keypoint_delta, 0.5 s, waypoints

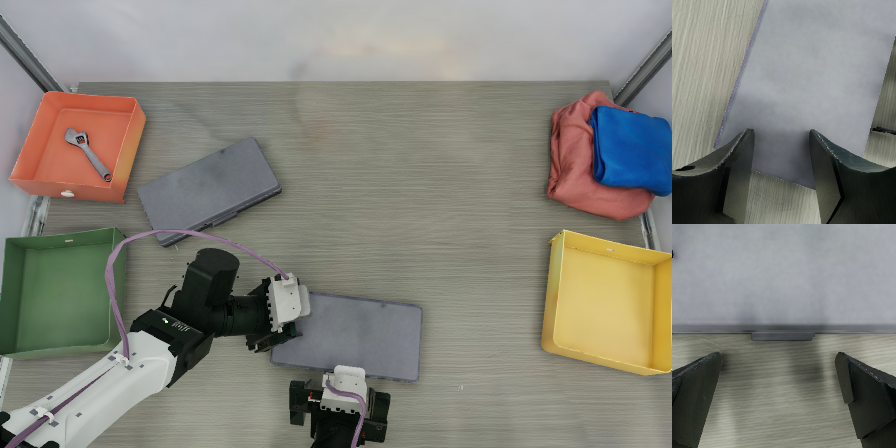R 6 841 45, 11 54 84, 99 -2 -12, 92. L -69 805 152, 81 57 14, 19 -2 -98, 45. Camera 863, 0 93 37, 100 0 0

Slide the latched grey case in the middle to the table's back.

R496497541500500502508499498 L442421482506500458487510538
